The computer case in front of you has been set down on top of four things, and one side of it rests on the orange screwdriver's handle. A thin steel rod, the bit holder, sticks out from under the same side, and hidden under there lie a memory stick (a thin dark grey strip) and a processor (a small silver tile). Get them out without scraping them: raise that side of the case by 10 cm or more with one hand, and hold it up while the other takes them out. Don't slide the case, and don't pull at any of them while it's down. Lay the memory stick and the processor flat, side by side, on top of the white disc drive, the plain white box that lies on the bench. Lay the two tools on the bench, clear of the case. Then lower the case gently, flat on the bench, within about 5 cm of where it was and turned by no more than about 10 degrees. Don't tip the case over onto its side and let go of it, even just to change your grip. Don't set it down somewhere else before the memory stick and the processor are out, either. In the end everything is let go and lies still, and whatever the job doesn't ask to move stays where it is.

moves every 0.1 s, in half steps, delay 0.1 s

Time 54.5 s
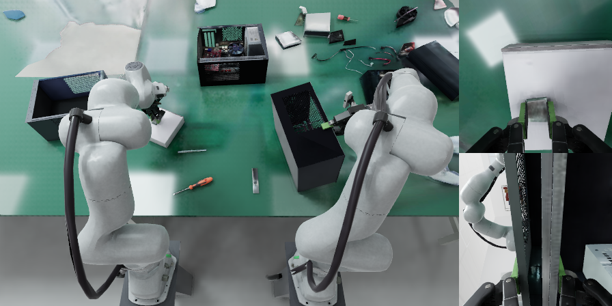C561 R585725397403518482518598503044e596643334 L408781449500600500590500457028e420653350

R500510494502496494490 L500496498500500500516
R500510494502496494490 L500496498500500500516
R500510494502496494490 L500496498500500500511
R500510494502496494490 L502484496
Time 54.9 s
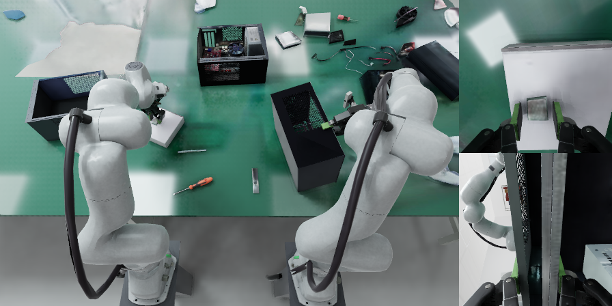C561 R585725397403518482518598503044e596643334 L408781449500600500590500457044e420652350

R500510494502496494490 L506474494
R500510494502496494490 L529458476
R500510494502496494490 L554444459500496500500
R500510494502496494490 L594452425498490500500
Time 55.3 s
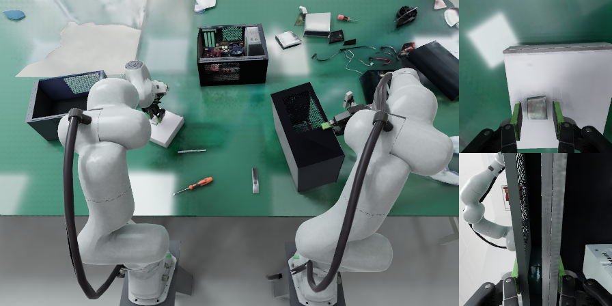C561 R585725397403518482518598503044e596643334 L410778450501600501590500456044e421650348

R500510494502496494490 L627464395496484502500
R500510496502496494490 L648480374496480502500
R500510494502496494490 L655492366498480504500
R500510494502496494490 L651500366500478504500
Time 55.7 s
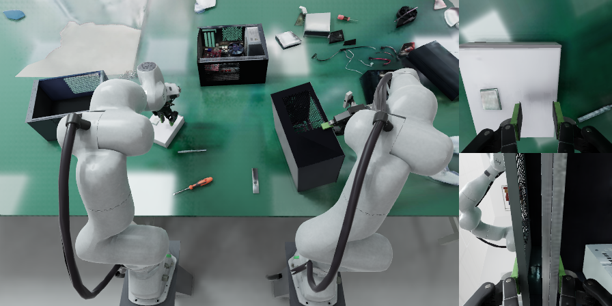C561 R585725397403518482518598503044e596643334 L431774437502600499593498462044e427644340

R500510494502496494490 L645502368502478504500
R500510494502496494490 L641502370502478506500
R500510494502496494490 L640502374502478506500
R500510494502496494490 L638500377502478506500
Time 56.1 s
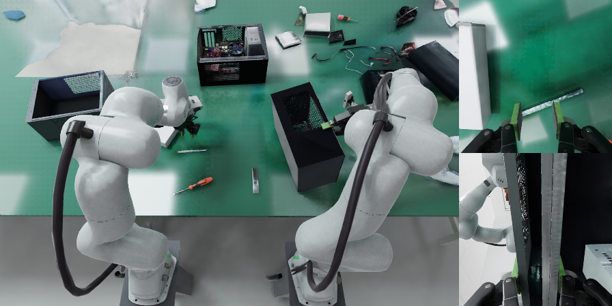C561 R585725397403518482518598503044e596643334 L456776420502600498596497472044e433638332

R500510494502496494490 L638500381504478506500
R500510494502496494490 L636500383504478506500
R500510494502496494490 L636500385504478504500
R500510494502496494490 L636500385504478504500
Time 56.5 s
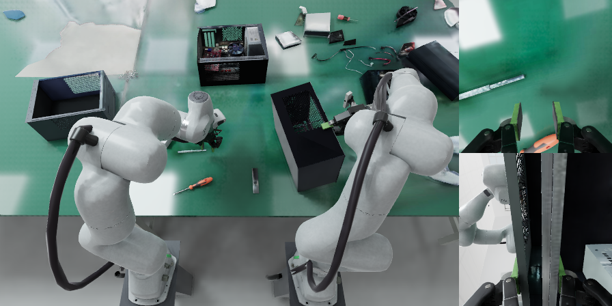C561 R585725397403519482518598503044e596643334 L479778403502600498598498482044e440636326

R500510494502496494490 L636500389504478504500
R500510494502496494490 L636502389504478504500
R500510494502496494490 L639502393504478504500
R500510494502496494490 L633508403506480504500
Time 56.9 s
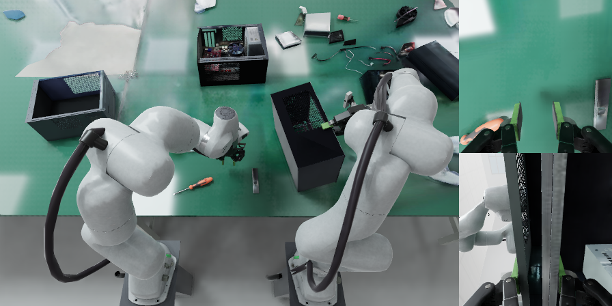C561 R585725397403519482518598503044e596643334 L503779386502600497600498492044e446636321

R500510494502496494490 L628516415506480504500
R500510494502496494490 L611534446504484504500
R500510494502496494490 L597550477504488504500
R500510494502496494490 L572556504502492504500
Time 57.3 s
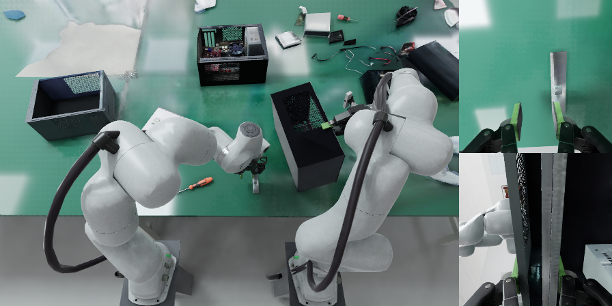C561 R585725397403519482518598503044e596643334 L520779372501600498600499499044e452637319

R500510494502496494490 L553558519502494504500
R500510494502496494490 L531544522
R500510494502496494490 L519530519
R500510494502496494490 L511518513504498502500
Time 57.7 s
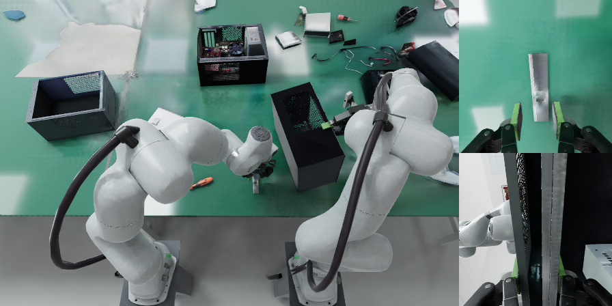C561 R585725397403519482518598503044e596643334 L526785373501600497600499500044e457641323

R500510494502496494490 L507510512506498502500
R500510494502496494490 L505508510506498502500
R500510494502496494490 L503508510506498504500
R500510494502496494490 L502508506
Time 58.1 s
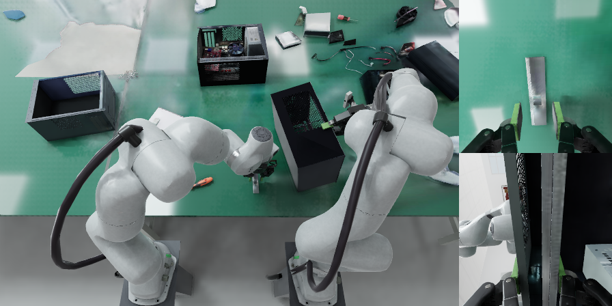C561 R585725397403519482518598503044e596643334 L527786374501600499600499500044e458642324

R500510494502496494490 L502508506
R500510494502496494490 L502506504
R500510494502496494490 L502504504
R500510494502496494490
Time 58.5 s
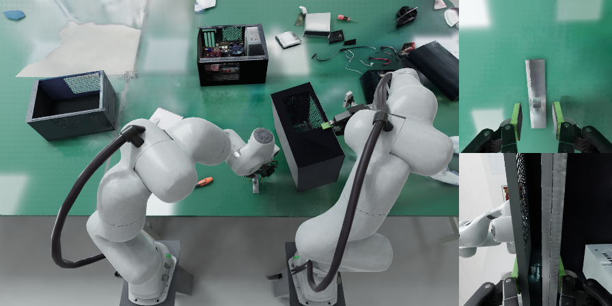C561 R585725397403519482518598503044e596643334 L527787374500600500600500501044e459642324

R500510494502496494490
R500510494502496494490
R500510494502496494490
R500510494502496494490
R500510494502496494490 L498506498498500500495
R500510494 L498514498498498500495
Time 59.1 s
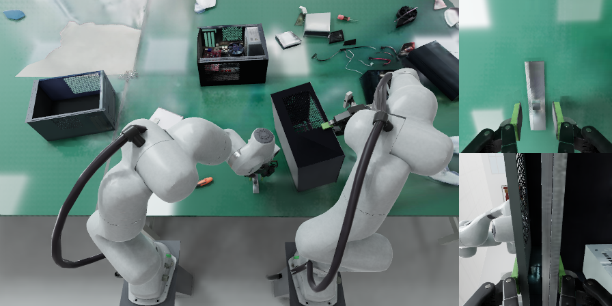C561 R585725397403519482518598503044e596643334 L527787375500600500600500501044e459643324

R500510494502496494490 L498520498498498500495
R500510494 L500524500
R500510494 L500526500
R500510494 L502520502
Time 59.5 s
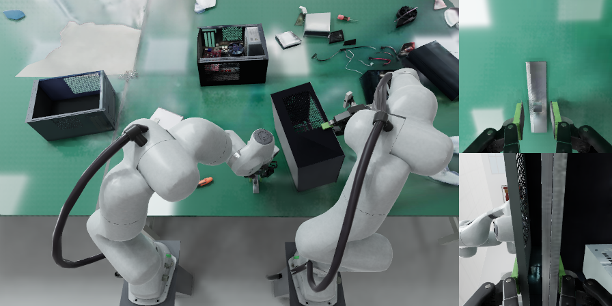C561 R585725397403519482518598503044e596643334 L527789375499600500600501501038e460644325

R500510494 L502516502
R500510494 L502514502
R500510494 L502512502
R500510494 L502512502
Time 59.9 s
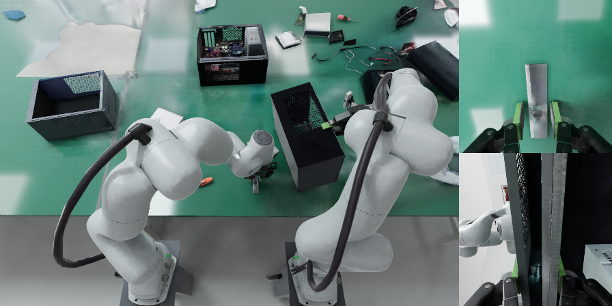C561 R585725397403519482518598503044e596643334 L527792375499600499600501502038e461645326

R500510494 L502510502
R500510494 L502508500
R500510494 L502506500
R500510494
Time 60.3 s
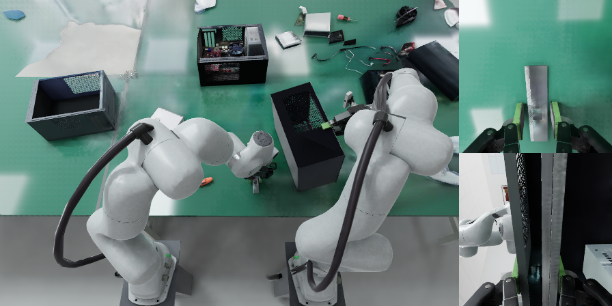C561 R585725397403519482518598503044e596643334 L527793375499600499600501502038e461645327

R500510494
R500510494
R500510494
R500510494
R500510494
R500510494
R500510494
R500510494
R500510494
R500510494
R500510494
R500510494 L500502500500500500462
R500510494 L500502502500500500462
R500510494 L500502500500500500462
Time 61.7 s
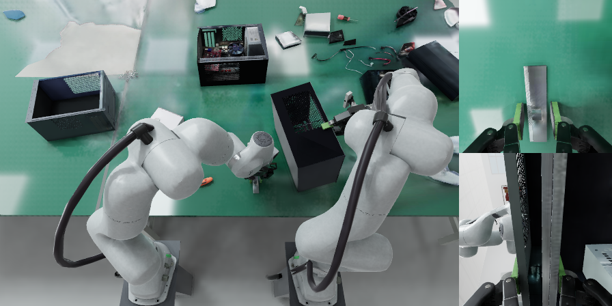C561 R585725397403519482518598503044e596643334 L528792375500600500600500502025e461645327

R500510494 L494504498500500500475
R500510494 L494496498500500500475
R500510494 L494488498500500500475
R500510494 L480460507
R500510494 L467432516
R500510494 L430410538500504500490
R500510494 L395390558498510500490
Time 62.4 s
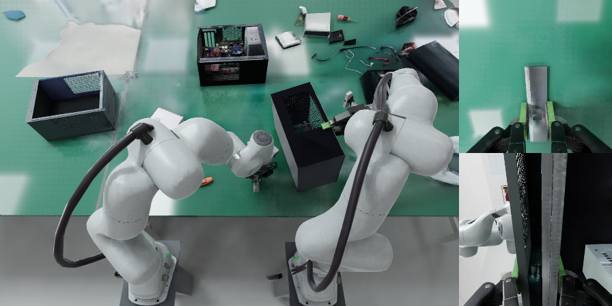C561 R585725397403519482518598503044e596643334 L526791378500600500600500502025e459644326

R500510494 L358388574498516500490
R500510494 L332394577498518500490
R500510494 L324404573498520498490
R500510494 L325412567496522498490
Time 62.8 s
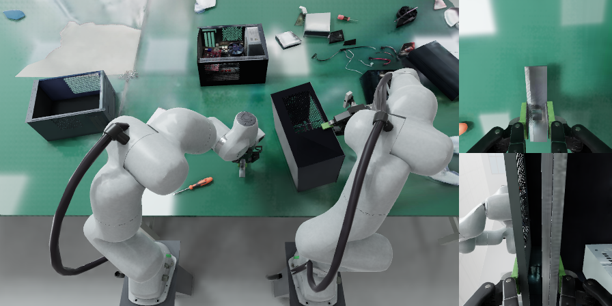C561 R585725397403519482518598503044e596643334 L505780394499600502600502495025e449639326

R500510494 L333424563496524496490
R500510494 L337434563496524496490
R500510494 L341450564496526496490
R500510494 L341460566496526496490
